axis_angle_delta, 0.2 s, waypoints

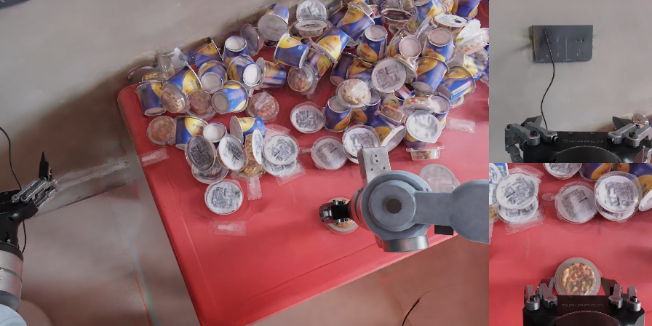R 363 -296 27, 34 -7 -94, -21 -98 0, 71. L 549 224 243, 96 -11 -24, -12 -99 -3, 104. Camera 102 -2 887, 44 -15 -89, -33 -94 0

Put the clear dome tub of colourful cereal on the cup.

right position: 0.0 -0.1 -0.4; rotation: 0.62 -0.58 -0.53 0.5; gripper: 6.9
